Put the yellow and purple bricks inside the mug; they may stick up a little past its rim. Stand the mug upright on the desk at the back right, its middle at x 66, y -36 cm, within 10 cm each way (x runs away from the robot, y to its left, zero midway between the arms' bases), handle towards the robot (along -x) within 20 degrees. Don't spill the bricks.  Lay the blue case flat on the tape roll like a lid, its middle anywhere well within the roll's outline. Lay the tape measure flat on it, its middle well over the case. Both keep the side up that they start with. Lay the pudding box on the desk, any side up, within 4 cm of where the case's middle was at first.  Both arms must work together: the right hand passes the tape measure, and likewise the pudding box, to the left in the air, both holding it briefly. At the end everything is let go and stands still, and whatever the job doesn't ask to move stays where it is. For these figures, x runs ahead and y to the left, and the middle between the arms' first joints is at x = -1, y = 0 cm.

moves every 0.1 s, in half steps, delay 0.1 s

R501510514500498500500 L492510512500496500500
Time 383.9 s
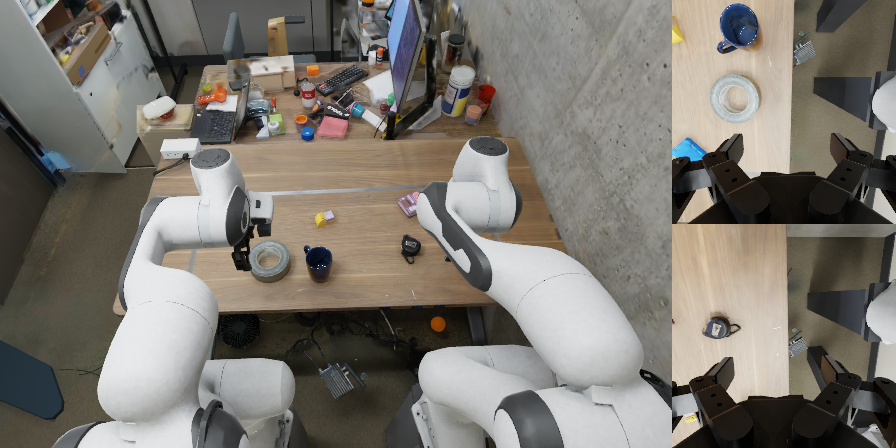C555 R563709384499600499501499400085e568623267 L440708378502600500506500400085e443623260

R502518529500496500500 L483518524500492500500
R504532550500494500500 L471534541500490500500
R504536560500492500500 L464538549498488501500
R504536563500490500500 L464540551498486501500
R504536560500490500500 L464536551500486500500
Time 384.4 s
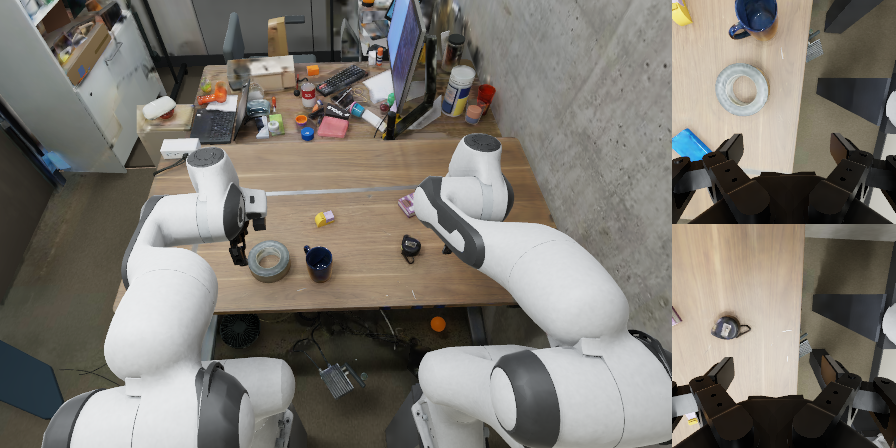C555 R563715394499600500507500400085e568619279 L434714385502600500515500401085e443620270

R506534562502492499500 L466536550501486502500
R506536562502492499500 L464538549501486502500
R503536562500492500500 L466540550498488501500
R504536560500492500500 L466538550500488500500
R506536562500490500500 L464538551500486500500
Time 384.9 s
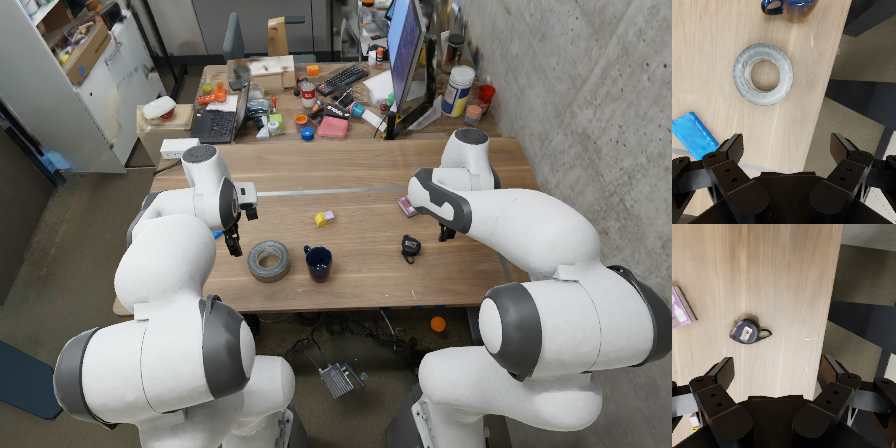C555 R564724409499600500514501401085e567615299 L425724398501600500527500404085e442616289

R504536560500490500500 L466538550500486500500
R503536562500492500500 L466538550498486501500
R503536562500492500500 L464538551500486500500
R503536562500492500500 L466538550500486500500
R504536560500492500500 L466538550500486500500
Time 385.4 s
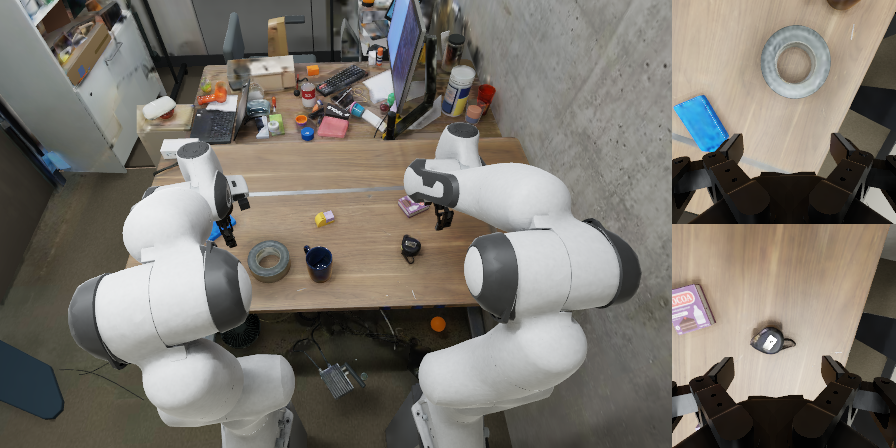C555 R565734424500600501522501403085e567617318 L416734410501600500540500408085e439616307

R504536560500492500500 L467538552500486500500
R503536562498492501500 L467538552500486500500
R504538563498490501500 L464540549500486500500
R504536563500490500500 L466540550500486500500
R504536560500492500500 L466538550500486500500
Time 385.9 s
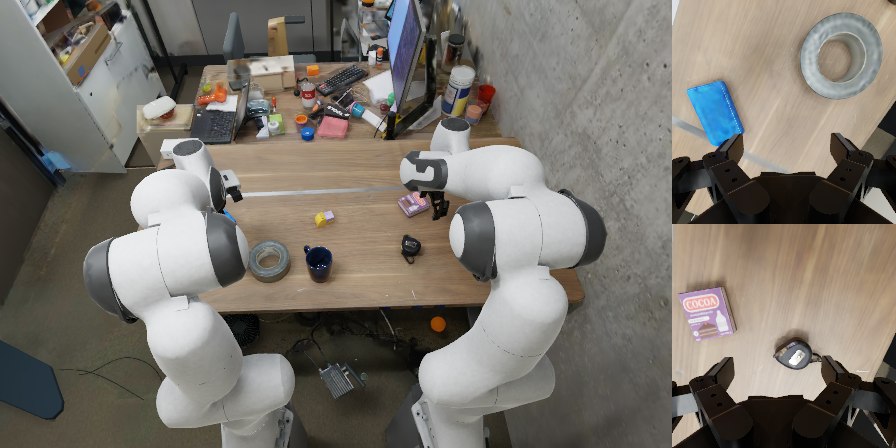C555 R566743440500600500530501405085e566623336 L407744422500600500551500414085e435621324

R504536560500492500500 L467538552500486500500
R506538562500492500500 L467538552500488500500
R506538562500492500500 L467540552500488500500
R503536562500492500500 L466540550500486500500
R501536563498492501500 L466540550500486500500
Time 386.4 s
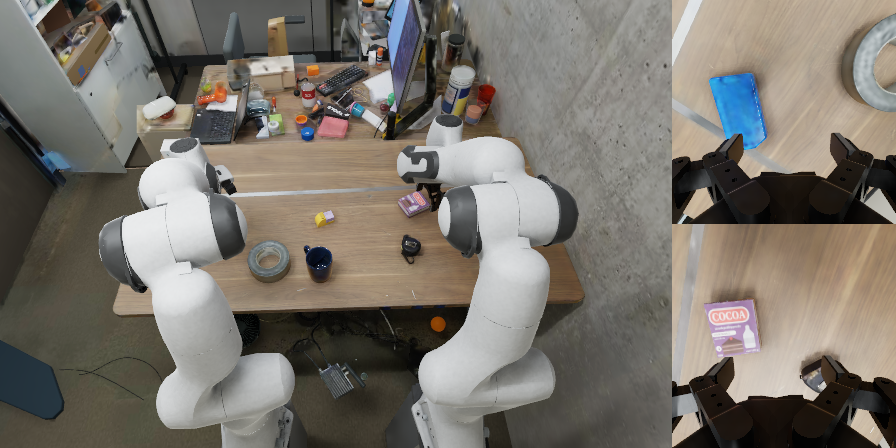C555 R567753455500600501537501407085e566632351 L398754435500600501561500421085e430628339

R503534556498492501500 L468536546499486498500
R504528547498492501500 L474530541499488498500
R503522536 L479522532499492498500
R501510520 L491512517
R501510517500498500500 L492510512500496500500
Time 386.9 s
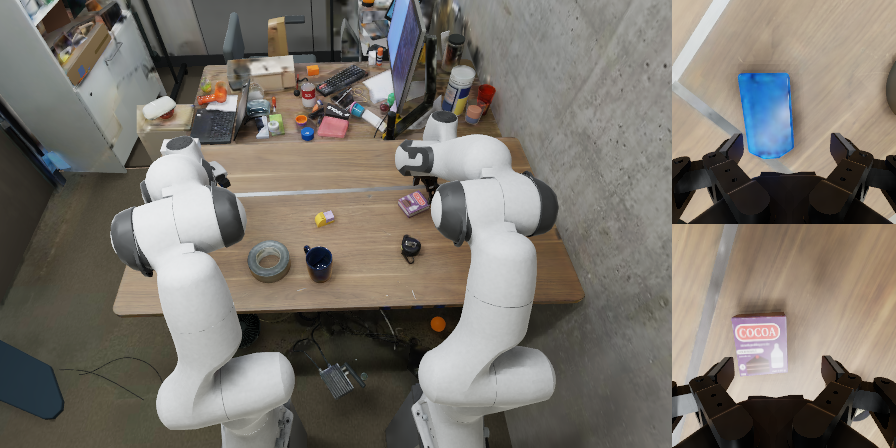C555 R568760467500600501543501410085e566641362 L391762445500600500569500427085e427637350

R501510517500496500500 L490512513
R502514519 L488514517500496500500
R502514516 L491514515
R503508513499498498500 L493510511500496500500
R502506512 L493506511
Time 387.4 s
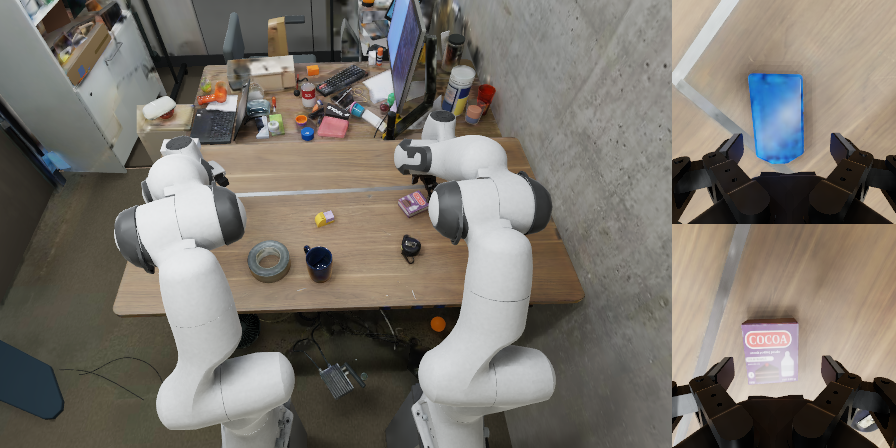C555 R568763471500600501544501410085e566645365 L389764448500600500571500430085e426640353

R500508513500496500500 L493510511500496500500
R502510512 L494510512
R502506509 L496508508
R502502503 L500502503
hold
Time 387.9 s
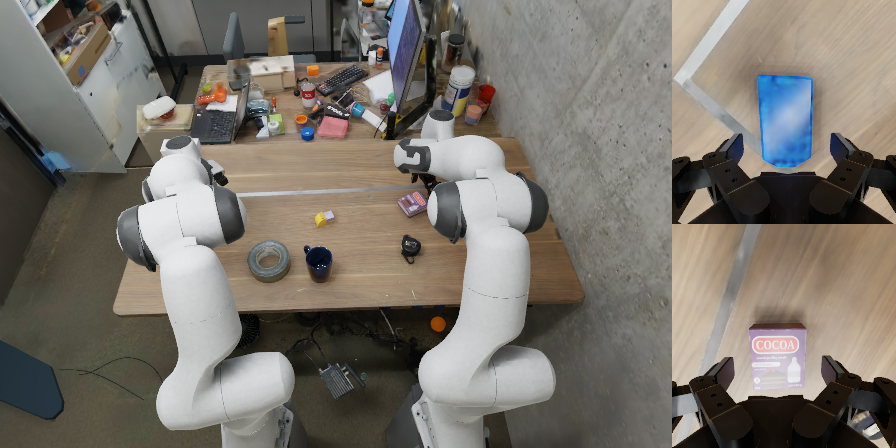C555 R568764474500600501546501411085e566648367 L388766450500600501572501431085e425643355

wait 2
R500514500 L499514498
R500526503497498500500 L499526498499498498500
R501544504 L497546500
R502550506500498500500 L498554504
R502552503 L499556506
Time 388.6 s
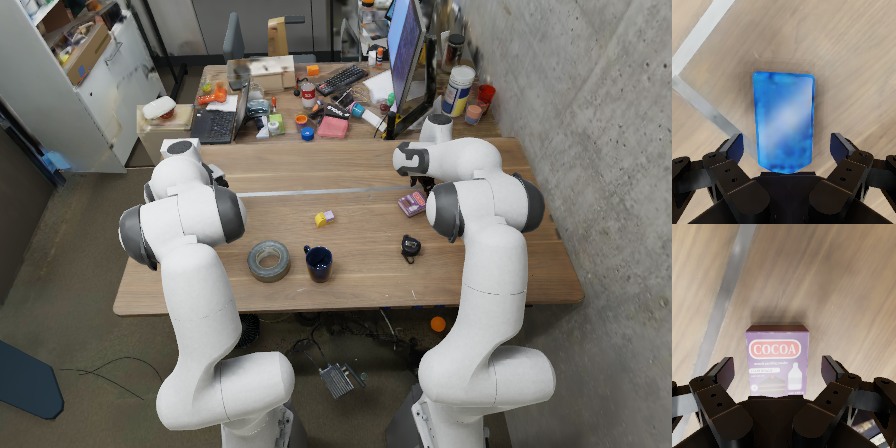C555 R568769474500600500547500412085e566650369 L387770449500600500573499432085e425644357

R501550502 L501552504
R500542503 L500542503
R498534504 L500534503
R500516503502500499460 L501518504500500500460
R501504502502500499460 L501506504500500500460
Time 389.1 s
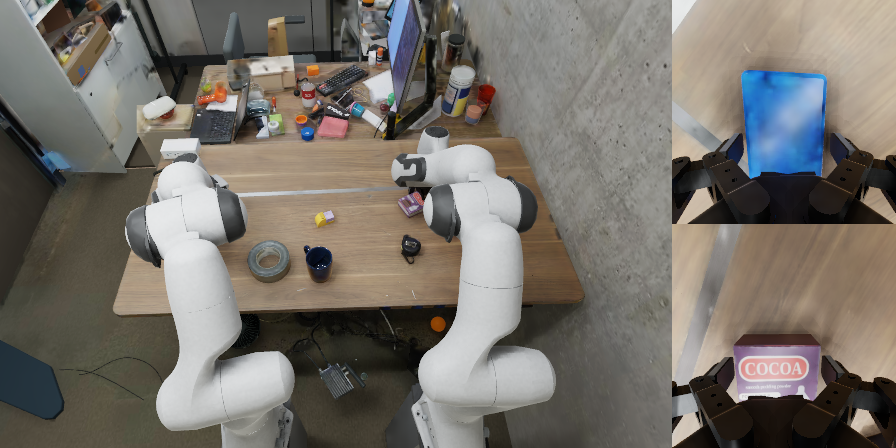C555 R568781474500600500547500412083e567656373 L387783449500600500573500432083e423651361

R501500502500500500460 L500500503500500500460
R502500499500500500460 L500502500500500500460
R502506499500500500460 L500504500500500500460
R500506500500500500460 L500504500500500500460
R500488500500500500460 L500490500500500500460
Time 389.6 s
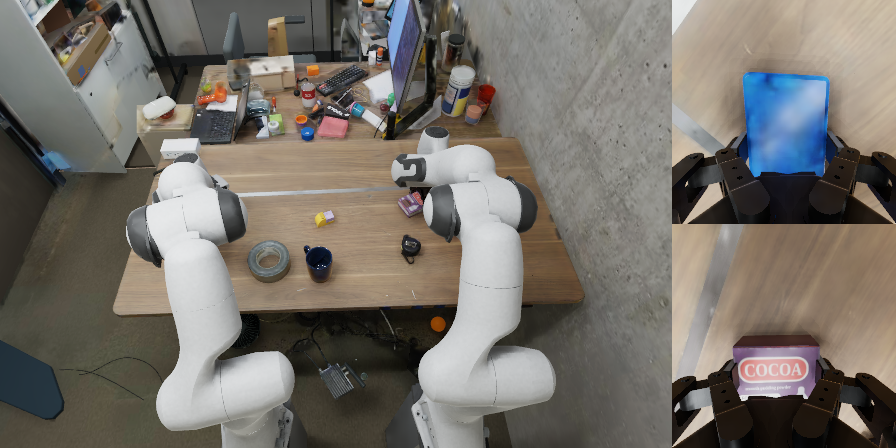C555 R568780474500600501548501412065e567656373 L387783450500600500573500432070e423651362

R500472500 L500474500
R489448493 L502452499
R479434486500504500490 L503438495
R460444475500508500490 L514444486500506500490
R452460472499508498490 L527454479500512500490
